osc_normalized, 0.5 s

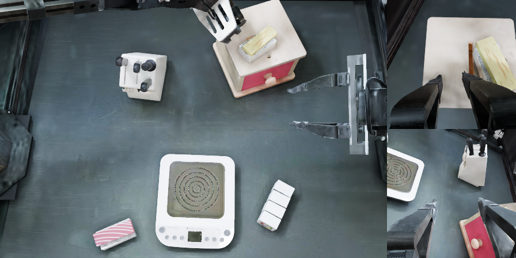R 36 -151 210, 11 92 -39, 90 8 43, 45. L 253 -66 159, 30 -63 -71, -90 -43 0, 23. Camera -209 11 777, 34 1 -94, 1 -100 -1

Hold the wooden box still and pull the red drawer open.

[0.083, 0.033, -0.086, -0.310, -0.425, 0.168, -0.44, -0.005, -0.004, -0.169, 0.000, 0.000, 0.000, 0.28]
